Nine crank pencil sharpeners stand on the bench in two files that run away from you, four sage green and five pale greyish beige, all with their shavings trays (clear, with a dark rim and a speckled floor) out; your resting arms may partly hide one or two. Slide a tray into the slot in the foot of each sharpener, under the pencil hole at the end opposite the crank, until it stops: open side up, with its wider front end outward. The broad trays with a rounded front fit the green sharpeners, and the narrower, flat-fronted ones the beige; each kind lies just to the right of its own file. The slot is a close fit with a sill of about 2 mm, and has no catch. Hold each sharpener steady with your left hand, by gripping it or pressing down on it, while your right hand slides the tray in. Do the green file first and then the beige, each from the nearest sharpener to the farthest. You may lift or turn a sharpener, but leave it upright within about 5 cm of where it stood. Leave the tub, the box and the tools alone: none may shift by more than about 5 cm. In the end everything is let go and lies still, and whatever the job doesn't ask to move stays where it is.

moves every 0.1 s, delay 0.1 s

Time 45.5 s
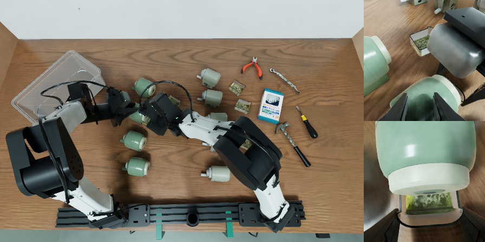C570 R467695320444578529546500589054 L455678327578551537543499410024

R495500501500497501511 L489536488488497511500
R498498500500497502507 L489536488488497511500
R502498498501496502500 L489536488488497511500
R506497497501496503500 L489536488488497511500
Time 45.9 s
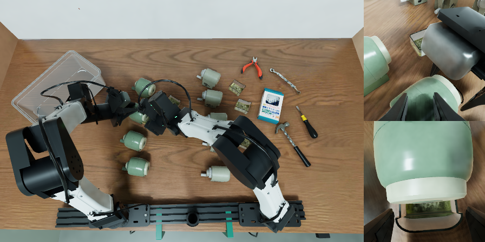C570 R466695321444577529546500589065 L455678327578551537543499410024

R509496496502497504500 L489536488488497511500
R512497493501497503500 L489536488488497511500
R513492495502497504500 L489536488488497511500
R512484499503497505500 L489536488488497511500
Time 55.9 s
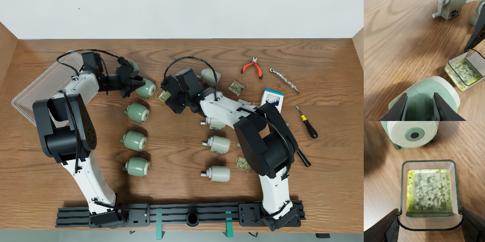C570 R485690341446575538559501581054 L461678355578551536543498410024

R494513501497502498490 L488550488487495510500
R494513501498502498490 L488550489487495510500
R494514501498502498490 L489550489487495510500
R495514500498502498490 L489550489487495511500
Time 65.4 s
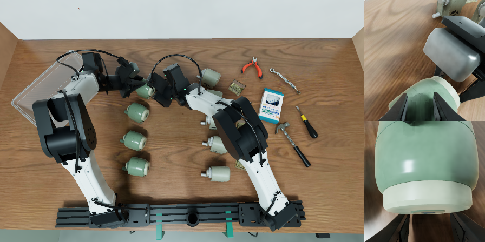C570 R469697350433568531543501590037 L461678355578551536543498410024

R492497501 L488550489487495511500
R490495501 L487550489487495511500
R489493501502498502500 L488550489487495511500
R487492501502498503500 L488549489488495511500
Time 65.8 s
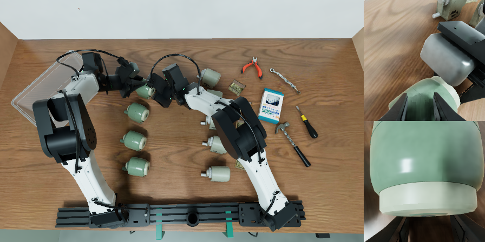C570 R468697350434569530543501590037 L461678355578551536543498410024

R485491501503498503500 L487550489488495511500
R500500500500500500500 L488550488487495511500
R500500500 L488550488487495510500
L489550488487495510500
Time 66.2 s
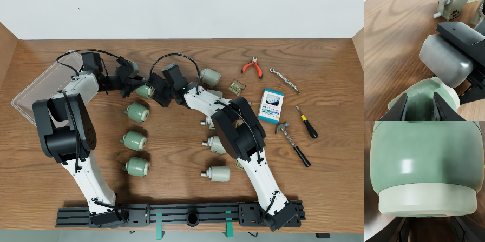C570 R468697351434568531543501590037 L460678356578551536543499410024

L489550487487495510500
R505487500502499502500 L489550487487496511500
R512474500504499503500 L489550487488496511500
R518469495503499502536 L494501501502499505500
R521463490501499501536 L499453514515502498500
R522450491502498502518 L498454512513501500500
R523442491503497502500 L497456510510501501500
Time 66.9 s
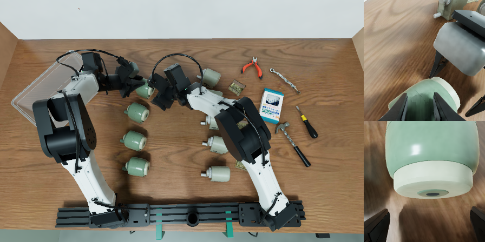C570 R471694348435570530544502590073 L460677356578551537543499410024

R525436488504496502500 L498450507509500502500
R528433484504495501500 L498446505508500502500
R538445472504494500500 L498436504508499502500
R547457462504493500500 L497429505508499502500
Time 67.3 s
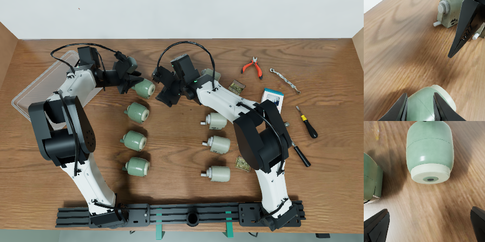C570 R479678344435570529543502590073 L460670356578551537543499410024

R556475451504493500500 L503430495504496501500
R559487447504492500500 L509435485501494501500
R562495440503491499500 L521449469500492501500
R563497437502491498500 L535466456500492501500
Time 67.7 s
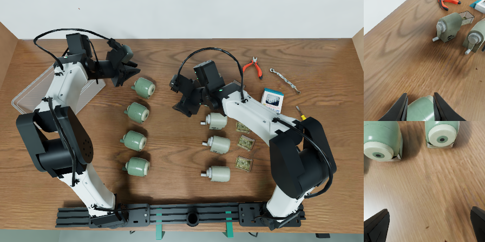C570 R497672329436572527540501592073 L461654354575552540547500412024

R563497435502490498500 L545484445497492500500
R562497435503490499500 L546493440495490500500
R560497436505488500500 L546497437494489500500
R559498436506487500500 L545498437494487500500
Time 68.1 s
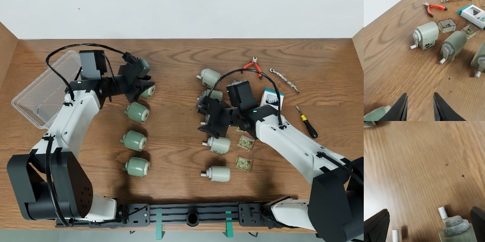C570 R522672306439576522536502593073 L478650332572553544552500415024

R555498438507486500500 L545497437495486500500
R552499441509485500500 L543498439495484500500
R548499446510485500500 L541498441496483500500
R546500450512485499500 L539498444497482500500
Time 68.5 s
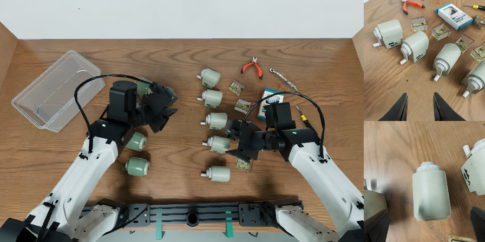C570 R540672288441578518531502595073 L495650310570556545556497417024

R541508457510489499500 L536499446498482500500
R538517463508492499500 L534499449498482500500
R525532474505496500500 L535492454499482499500
R515543484503499501500 L538484458501483497500
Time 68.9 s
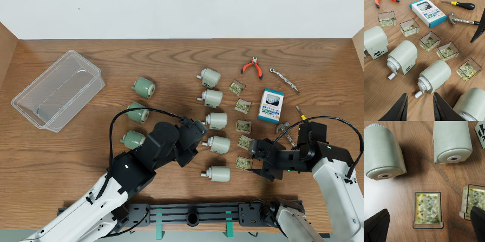C570 R556674275442579518530500595073 L513651286567559545559496419024

R504544489 L538487463502485496500
R498538489498500502500 L539488468504488494500
R493527486497500503500 L524513478503490497500
R491518484496500504500 L511533487503492501500
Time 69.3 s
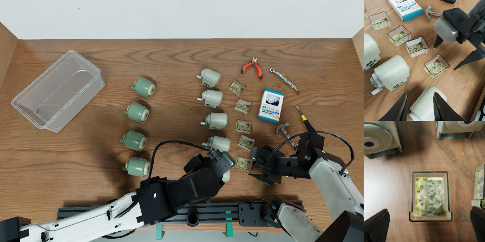C570 R559687273442579519530499595073 L528653268565561546561496421024

R494506491497500504500 L499540497502493503500
R498497500500500504500 L494541500502495504500
R500493506502501504500 L493528502502496503500
R502490510505501503500 L492522501502496504500
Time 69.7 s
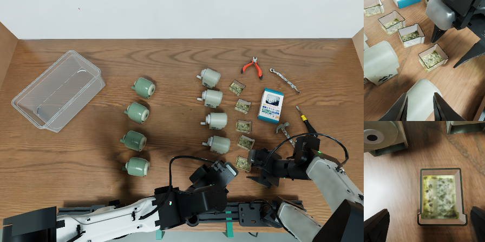C570 R558689272441579516530504595073 L529666265561562549564498423024

R500491508505501503500 L493512502502497503500
R499492505504500504500 L496503502502498501500
R498493503503500504500 L499497503502498499500
R498494503503500504500 L499496503503498499500
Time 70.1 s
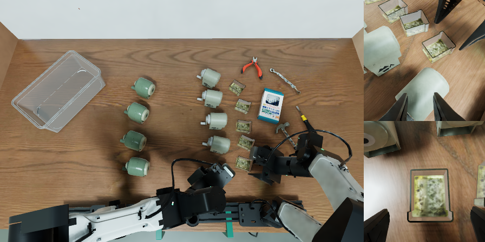C570 R559688274441579517531503595073 L528672264558565549564500424024

R497495502504500503500 L499496503503498499500
R497496501504500503500 L499496503502498499500
R497496501504500503500 L499497502
R497496501504500503500 L499498501
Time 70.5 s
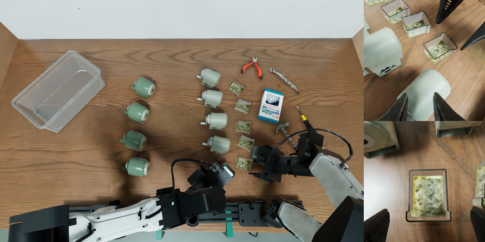C570 R559688274440578517531503595073 L528671265558564551565501424024

R497497500503500503500 L500498500
R497498499
R498499498
R498501497
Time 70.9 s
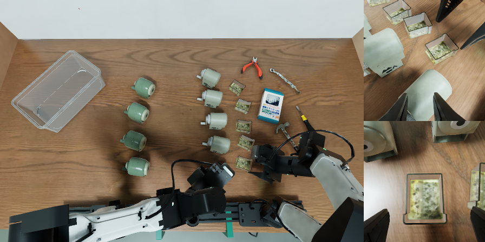C570 R559686275439576520531500595073 L527671265557564551566501425024

R498502497
R499502497
R499502498
R500501498
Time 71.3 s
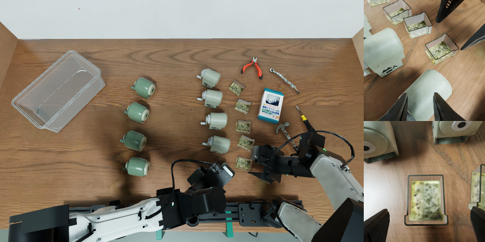C570 R559686275438576520531500595073 L527671265557564552566501425024

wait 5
R500509494498500499500 L504501502
R499518489497500498500 L508503503
R500524490497500498500 L509510505
R503525493498501497500 L510518506
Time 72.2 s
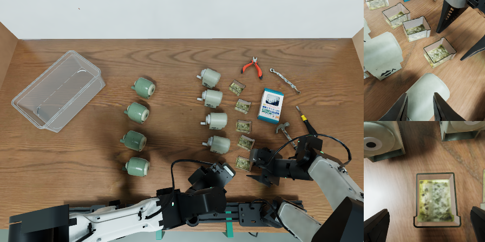C570 R558690272438576519531502595073 L529671265559562552566500425024

R503521496 L506519504
R502516497 L502520502500501503500
R502509499498500499482 L498516501500501503500
R502504501499500500482 L497514501499501504500
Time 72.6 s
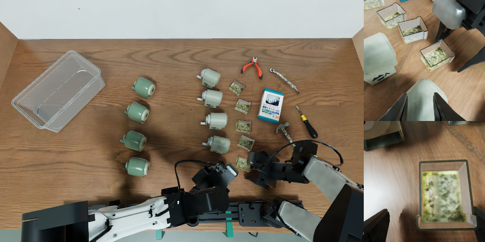C570 R558695271438577518532503595065 L531674266560561552566499425024

R503501504500500500472 L497510502499501504500
R504498507501500499481 L499509501499501503500
R505497510502500499490 L499509501500501503500
R507496513503500498490 L498509502500501503500
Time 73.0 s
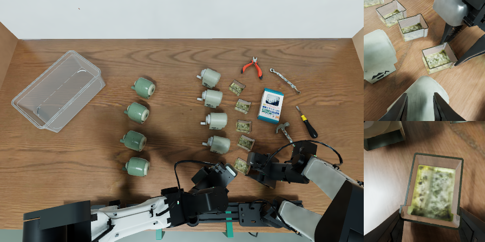C570 R558696270438576518533504594047 L531675266560561552566499425024

R507491512505499498490 L498507502500500503500
R506486510506499497490 L499503502
R501486496504499499490 L500503502
R497488484502500500490 L500504502
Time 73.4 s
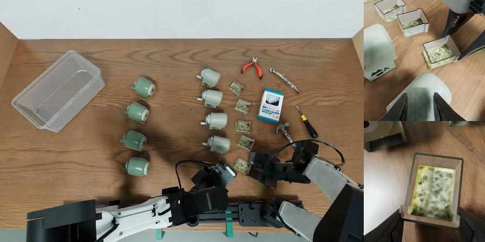C570 R558694270438576519532503595047 L531677266559563551565501424024

R496494478499501500490 L496510499499501503500
R495499476498502499490 L492516497498501505500
R495501484 L489520495497502507500
R494503490 L485525494496502509500
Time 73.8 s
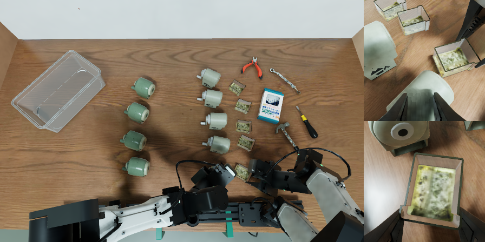C570 R556691263438576519535505594047 L531678266558563551565501424024

R498504496500499497490 L483529493496501510500
R501505499499499496490 L480533492495502512500
R502505500499499497490 L481532491495502511500
R501504499 L481531491495502511500
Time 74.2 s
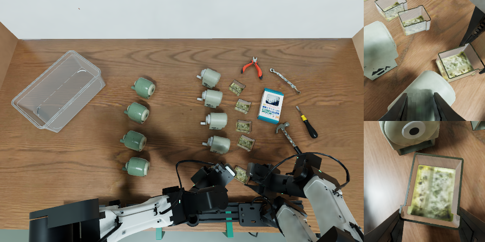C570 R555691262439577521535502594047 L531678266558563551565502424024

R501503500 L482531491495502511500
R502502500 L482531491495502511500
R502502500 L482531491495502511500
R502502501 L482531491495502511500
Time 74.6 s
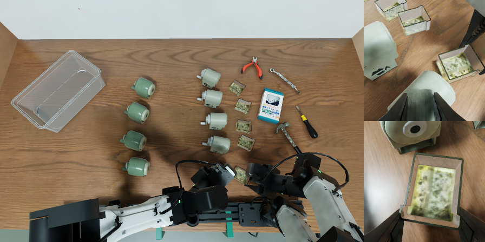C570 R555692262440577520535502594047 L531678266558563551565502424024

R501502501 L482531491495502511500
L482531491495502511500
L482531491495502511500
L482531491495502511500
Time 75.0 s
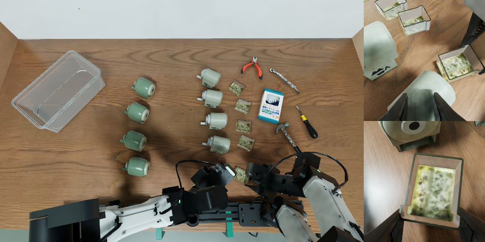C570 R555692262441578520534502594047 L531678266558563551565502424024

L482531491495502511500
L482531491495502511500
R505499501501495497490 L482531491495502511500
R509499502501490495490 L482531492495502511500
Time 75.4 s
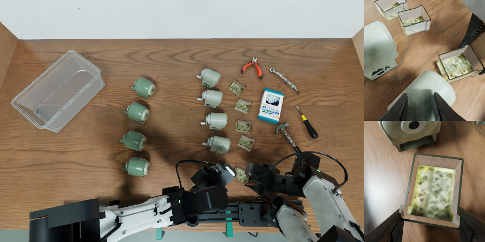C570 R555692261441578519534503594047 L531678266558563551565502424024

R512499503501485494490 L482531491495502511500
R513499503501482494490 L482531491495502511500
R508500500499484498490 L482531491495502511500
R503501498498488501490 L482531491495502511500
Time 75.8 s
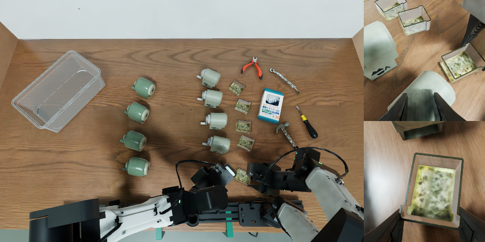C570 R558693261441580508522507597047 L531678266558563551565502424024

R501498501501493503490 L482531491495502511500
R502494506504496503490 L482531491495502511500
R503493507505498502490 L482531491495502511500
R502494508505498502490 L482531491495502511500
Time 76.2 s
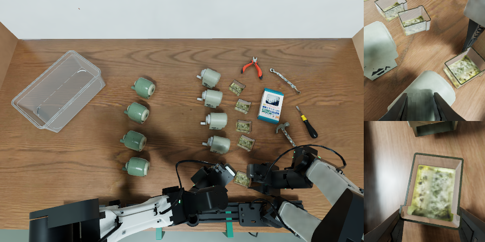C570 R558694260439579502516510598047 L531678266558563551565502424024

R502495507504499502490 L482531491495502511500
R502495507504500502490 L482531491495502511500
R502495507504500501490 L482531491495502511500
R502494507504500501490 L482531491495502511500
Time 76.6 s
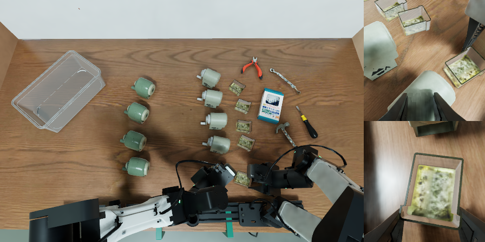C570 R558694260438579503516509598047 L531678266558563551565502424024

R501495506503500501490 L482531491495502511500
R501497504 L482531491495502511500
R500498502 L482531491495502511500
L482531491495502511500
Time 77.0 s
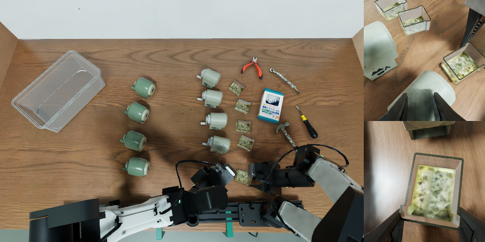C570 R558693261437578505515507599047 L531678266558563551565502424024

L482531491495502511500
L482531491495502511500
L482531491495502511500
R500500504501500500490 L482531491495502511500
R499500509502501501490 L482531491495502511500
R498500510 L482531491495502511500
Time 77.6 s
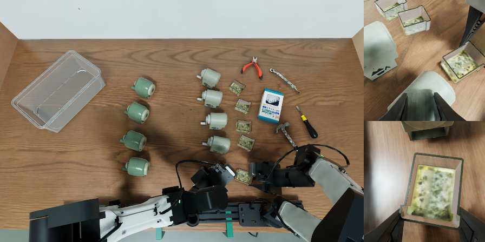C570 R558692262437578506516505599047 L531678266558563551565502424024

R497501510501501502490 L482531491495502511500
R497501505 L482531491495502511500
R497501502 L482531491495502511500
R496505495498501499490 L482531491495502511500
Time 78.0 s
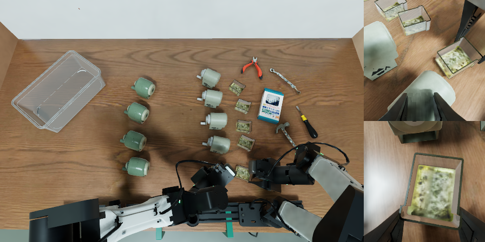C570 R558692264436577508516503599047 L531678266558563551565502424024

R495508488497500498490 L482531491495502511500
R495508488496500498490 L482531491495502511500
R495508488495500499490 L482531491495502511500
R497507491496500499490 L482531491495502511500
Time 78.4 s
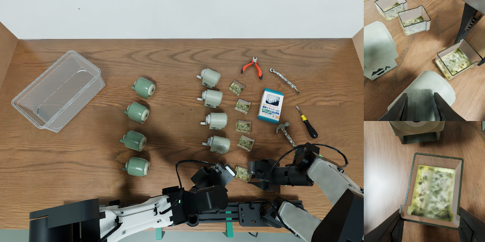C570 R557692264437577509516502599047 L531678266558563551565502424024

R497507490496500499490 L482531491495502511500
R497507490496500499490 L482531491495502511500
R497506491496500499490 L482531491495502511500
R498505493497500499490 L482531491495502511500
